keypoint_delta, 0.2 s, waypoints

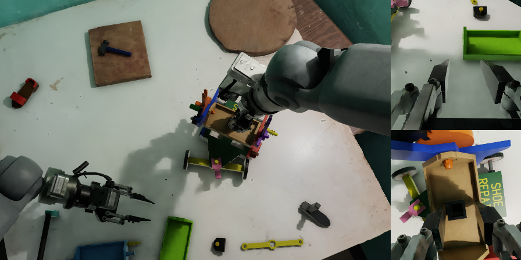R 89 784 302, -23 97 11, 47 1 88, 38. L -112 872 104, 85 51 -15, -18 1 -98, 39. Camera 922, 0 94 33, 100 0 0

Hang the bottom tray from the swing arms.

R500501498500500502499499503 L523512494503499515498500481
